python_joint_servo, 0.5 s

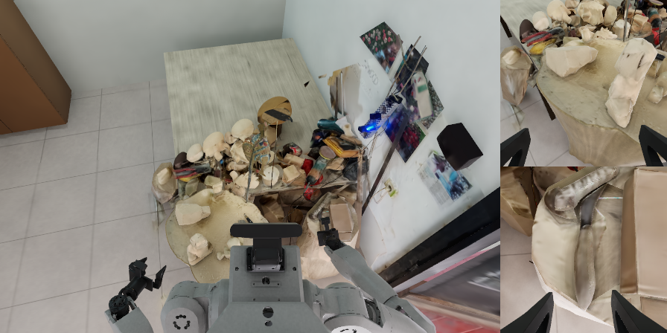R joints 13 -51 25 105 -53 -30 -28, 459 -338 -34, 63 -4 -78, 13 -98 15, 47. L joints -45 -4 55 -134 11 20 69, 214 434 235, 84 -33 -43, -37 -93 -1, 89. Camera -142 28 1487, 56 2 -83, 1 -100 -1
right.servo_j([0.219, -0.884, 0.444, 1.827, -0.921, -0.526, -0.486])
right.gripper.move(0.047)
left.servo_j([-0.788, -0.063, 0.968, -2.336, 0.183, 0.347, 1.200])
left.gripper.move(0.089)

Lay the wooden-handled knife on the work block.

right.servo_j([0.101, -0.809, 0.517, 1.647, -0.855, -0.495, -0.404])
right.gripper.move(0.048)
